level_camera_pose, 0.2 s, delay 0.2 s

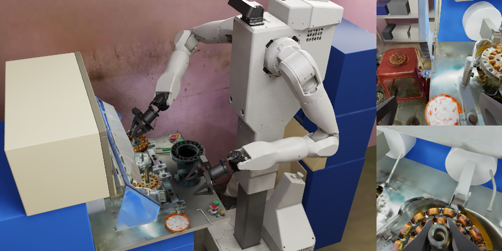R -267 1159 1618, -67 53 -52, -66 -10 74, 17. L 15 1161 1265, -88 37 -32, -34 0 94, 90. Camera 1374, 0 56 83, 100 0 0
R433790655433553448434490574017 L504790566412537468466500594090

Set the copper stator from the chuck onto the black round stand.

R440762652432544442433494574000 L504790566413537468466500594089
